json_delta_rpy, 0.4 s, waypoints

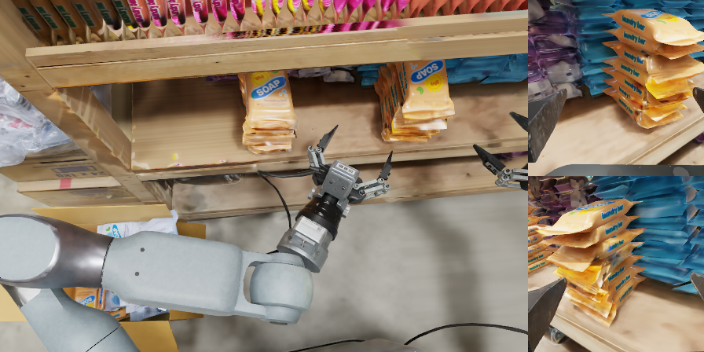R 390 -383 119, 87 48 -10, 47 -88 -7, 101. L 415 -159 119, 75 -65 -10, -65 -76 7, 101. Camera 174 64 772, 30 -6 -95, -19 -98 0

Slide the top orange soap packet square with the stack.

{"right": {"position": {"x": -3.6, "y": 0.4, "z": -1.2}, "rotation": {"roll": 0.0, "pitch": 0.0, "yaw": 0.5}}, "left": {"position": {"x": -3.6, "y": 2.1, "z": -2.9}, "rotation": {"roll": 0.1, "pitch": 0.0, "yaw": -0.1}, "grip": 1.00}}
